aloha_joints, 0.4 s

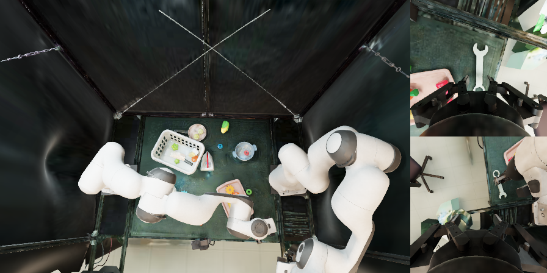R joints 43 -18 40 -146 15 131 33, -421 -372 221, 0 0 -100, 98 -20 0, 85. L joints -31 58 11 -70 -13 135 -72, -273 -280 43, -5 -13 -99, -97 -22 8, 46. Camera -232 -28 1377, 35 1 -94, 0 -100 -1
[-0.543, 1.008, 0.197, -1.220, -0.227, 2.352, -1.261, 0.54, 0.745, -0.314, 0.696, -2.549, 0.267, 2.284, 0.575, 1.00]

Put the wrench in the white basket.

[-0.536, 1.057, 0.183, -1.187, -0.229, 2.391, -1.255, 0.54, 0.745, -0.314, 0.696, -2.549, 0.267, 2.284, 0.575, 1.00]
